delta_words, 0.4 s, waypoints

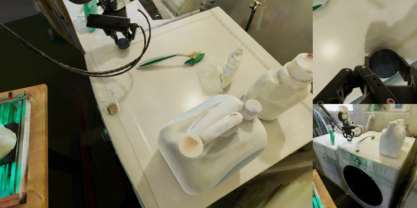R -138 517 546, 1 100 0, -97 1 23, 49. Camera 542, 0 89 45, 100 0 0

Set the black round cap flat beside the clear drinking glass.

R left 35 up 37 near 71 tipaway 0 close 40
